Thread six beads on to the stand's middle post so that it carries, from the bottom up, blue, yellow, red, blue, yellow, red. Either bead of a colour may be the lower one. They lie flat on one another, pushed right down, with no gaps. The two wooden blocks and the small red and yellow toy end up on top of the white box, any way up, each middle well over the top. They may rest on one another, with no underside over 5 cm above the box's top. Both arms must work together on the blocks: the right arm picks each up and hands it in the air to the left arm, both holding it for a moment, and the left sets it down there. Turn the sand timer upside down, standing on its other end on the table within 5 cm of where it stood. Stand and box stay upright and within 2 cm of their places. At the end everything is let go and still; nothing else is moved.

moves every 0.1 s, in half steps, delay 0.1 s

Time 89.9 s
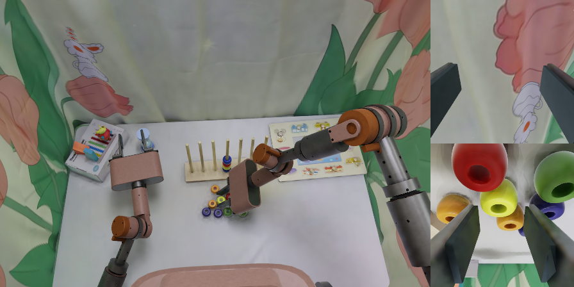C562 R497789349443582497505500400033e575653339 L432751390478500598402500478059e407780251

R500518500
R500510500
hold
Re510504504
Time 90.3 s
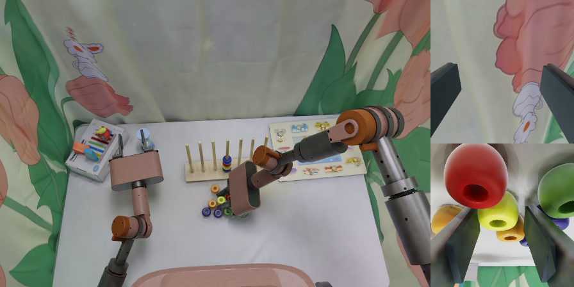C562 R497791349443582497505500400033e575656340 L432751390478500598402500478059e407780251

Re510504504
hold
hold
hold
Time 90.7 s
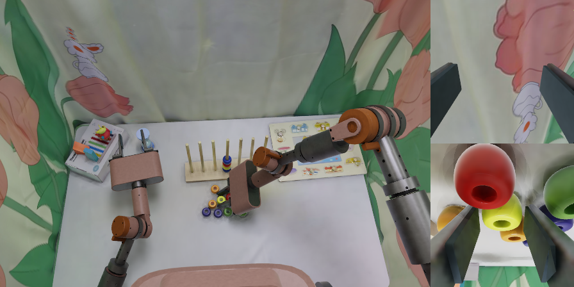C562 R498791350443582498505500400033e576656340 L432751390478500598402500478059e407780251

hold
hold
hold
hold
